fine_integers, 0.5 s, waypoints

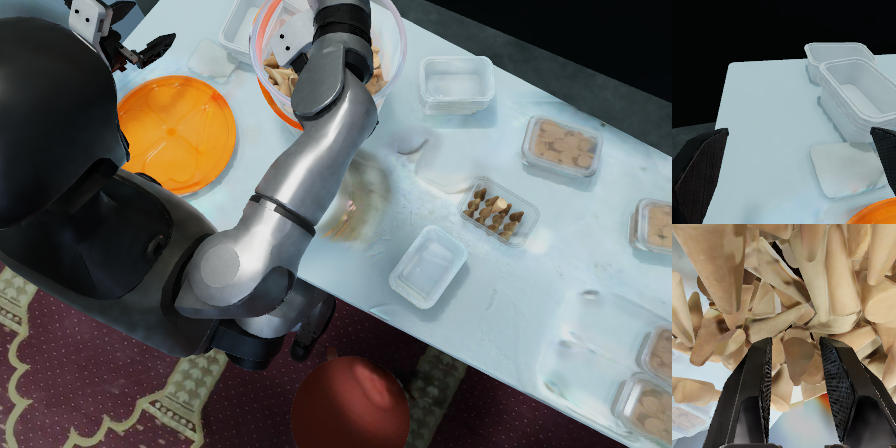R 350 -86 128, -2 -16 -99, 65 75 -14, 25. L 300 215 107, 92 -25 -29, -25 -97 4, 82. Camera -7 -249 828, 20 10 -97, 44 -90 -1
34987,-8592,12826,10759,29083,-2426,2545,30000,21493,10748,23787,-2655,17483,8220

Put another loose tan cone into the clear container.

35308,-8369,12799,10609,28937,-2410,2542,30001,21503,10761,23785,-2654,17487,8220
